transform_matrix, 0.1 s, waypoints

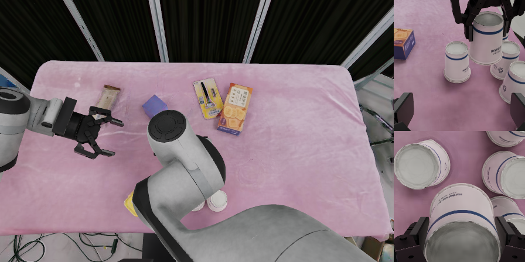R 380 26 162, -3 -3 -100, -100 -4 3, 58. L 460 219 216, -13 -86 -50, -99 15 0, 85. Camera 233 -16 863, 37 0 -93, 1 -100 1
right matrix: 0.041 -0.999 -0.032 0.380 -0.999 -0.040 -0.029 0.026 0.028 0.033 -0.999 0.162; gripper: 0.058
left matrix: -0.078 -0.988 -0.132 0.460 -0.495 0.153 -0.855 0.219 0.865 -0.001 -0.501 0.216; gripper: 0.085

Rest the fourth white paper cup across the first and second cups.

right matrix: 0.017 -1.000 0.000 0.323 -1.000 -0.017 -0.009 0.024 0.009 0.000 -1.000 0.167
left matrix: -0.074 -0.988 -0.133 0.460 -0.498 0.152 -0.854 0.219 0.864 0.003 -0.504 0.216
